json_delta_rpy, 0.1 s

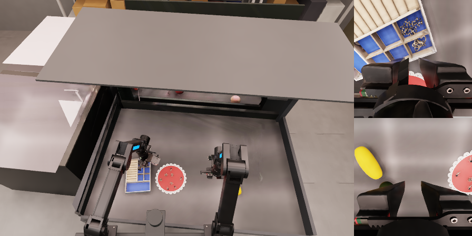R 298 -289 194, -2 0 -100, 1 100 0, 29. L 442 110 57, -5 -15 -99, 94 -34 0, 25. Camera -93 -47 1344, 57 -2 -82, -1 -100 2

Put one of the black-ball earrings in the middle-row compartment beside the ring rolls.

{"right": {"grip": 0.36}, "left": {"position": {"x": -22.9, "y": -20.4, "z": 0.2}, "rotation": {"roll": -0.4, "pitch": 0.5, "yaw": 0.0}, "grip": 0.37}}
